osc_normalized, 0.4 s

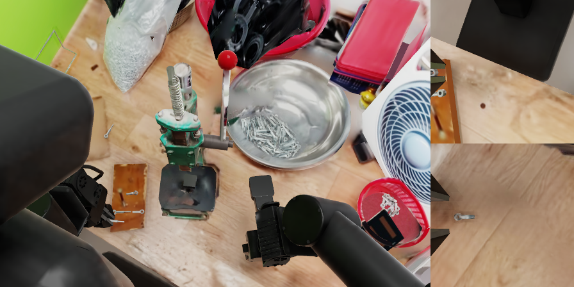R 253 -222 38, 0 0 -100, 56 -83 0, 34. L 158 126 46, 1 -19 -98, 94 33 -6, 9. Camera 58 -206 947, 38 20 -90, 46 -89 0

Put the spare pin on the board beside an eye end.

[0.000, 0.000, 0.000, 0.000, 0.000, 0.000, 0.36, -0.004, -0.005, 0.008, -0.015, 0.098, 0.205, 1.00]
